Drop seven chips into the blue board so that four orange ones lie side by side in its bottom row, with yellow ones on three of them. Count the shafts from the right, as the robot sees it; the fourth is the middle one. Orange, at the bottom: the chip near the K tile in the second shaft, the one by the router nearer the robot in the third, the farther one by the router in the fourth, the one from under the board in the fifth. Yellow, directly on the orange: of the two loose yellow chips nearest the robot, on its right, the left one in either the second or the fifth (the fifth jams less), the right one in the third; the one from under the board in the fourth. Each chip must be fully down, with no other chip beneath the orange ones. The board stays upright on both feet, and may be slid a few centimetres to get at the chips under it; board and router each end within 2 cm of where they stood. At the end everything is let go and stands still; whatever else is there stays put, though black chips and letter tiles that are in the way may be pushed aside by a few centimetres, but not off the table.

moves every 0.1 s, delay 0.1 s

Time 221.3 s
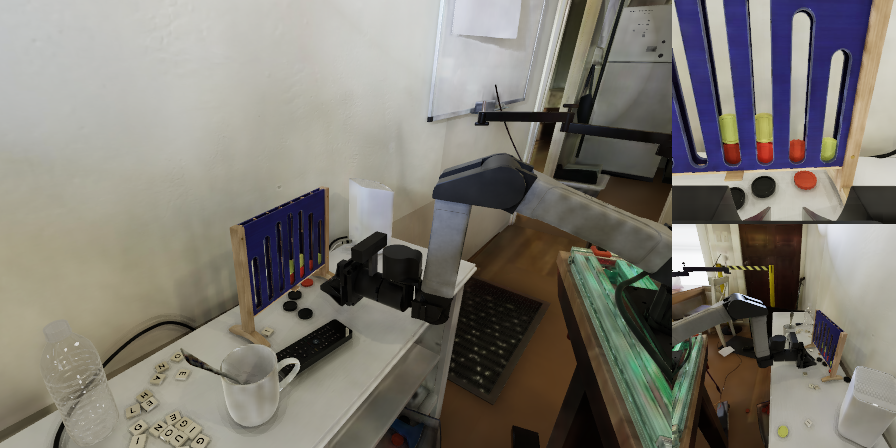C524 R494614421421504561561500579027

R491511511
R492509509
R494508509
R494508509
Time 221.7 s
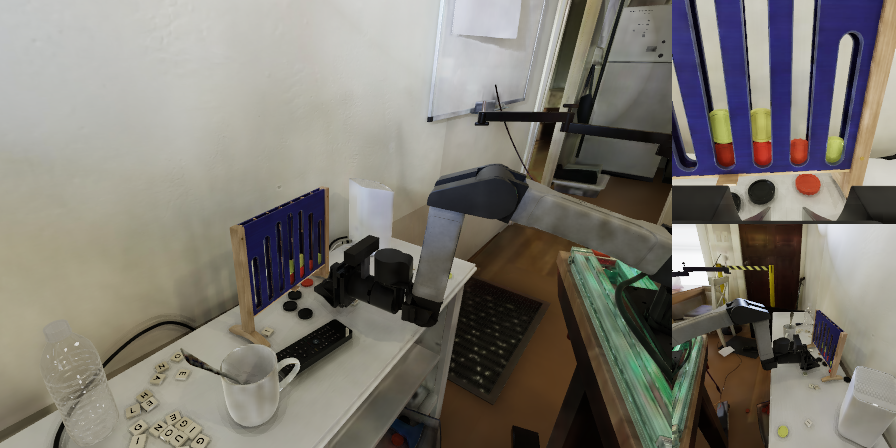C524 R490617424421503561561500579027

R495507508
R496506507
R496505507
R497505507
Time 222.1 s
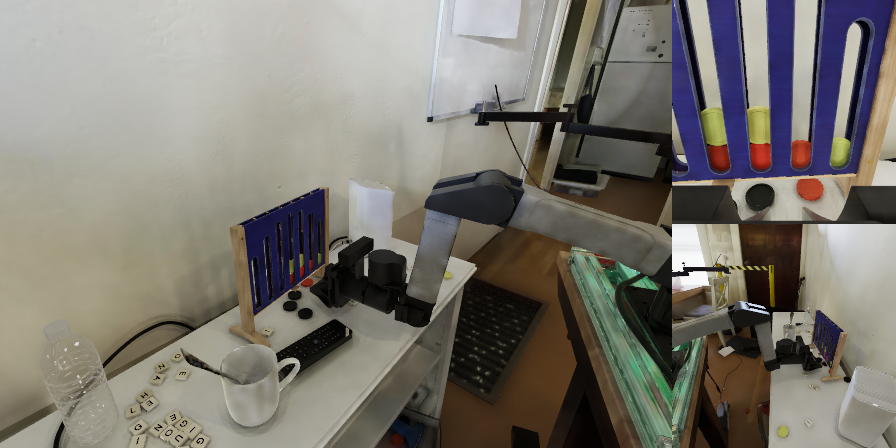C524 R488619426421503561561500579027

R497505507
R497505507
R498505506
R499505505
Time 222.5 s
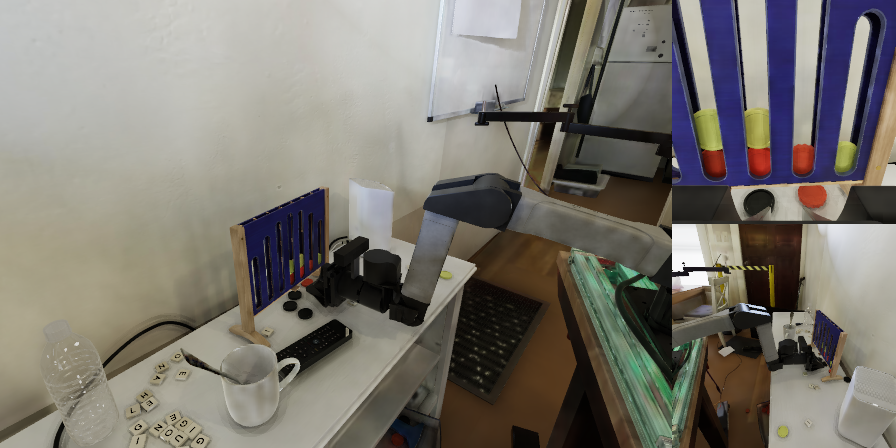C524 R485619427421503561561500579027

R501504504
R502504504
R503504503
R503504503
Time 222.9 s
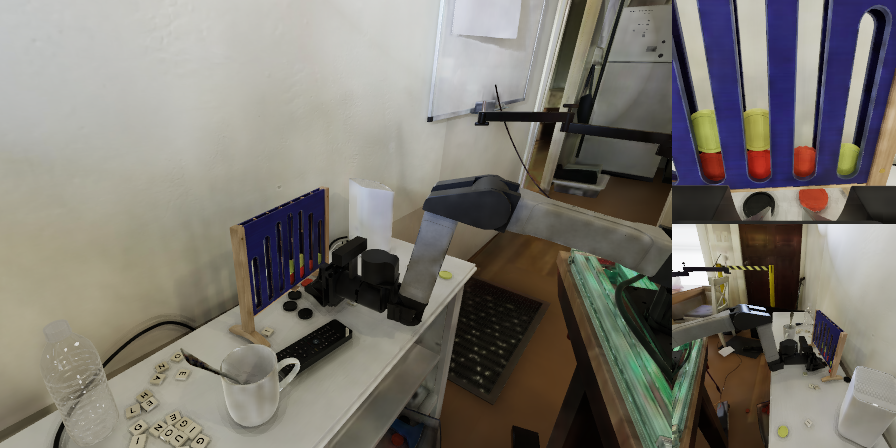C524 R485620428421503561561500579027

R503504503
R503504503
R503503502
R502502501
R501502499
